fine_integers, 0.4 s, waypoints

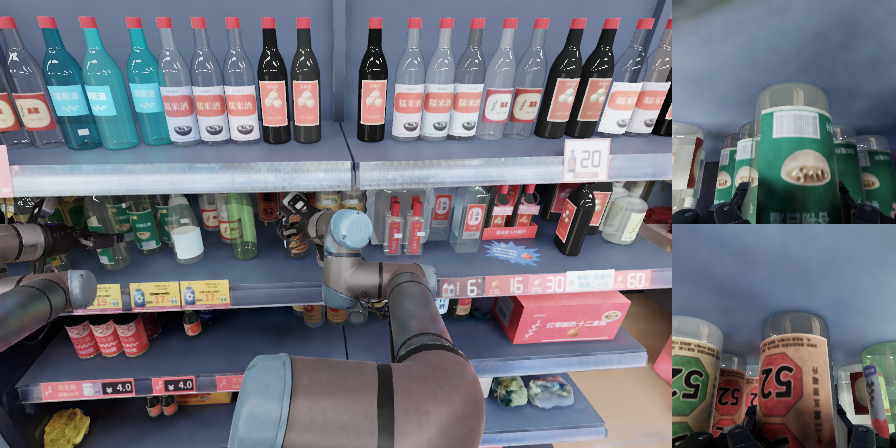R 499 -157 85, 87 31 -39, -34 94 0, 61. L 534 305 86, 78 -49 -39, 54 84 1, 68. Camera -360 -105 538, 87 -17 -46, -19 -98 0
49884,-15675,8503,-3404,19480,2243,6136,53410,30487,8648,5608,19090,-3623,6779

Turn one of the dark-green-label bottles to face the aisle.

49667,-15904,8893,1871,19537,-1288,2059,53609,31004,8939,1028,19580,-576,2792
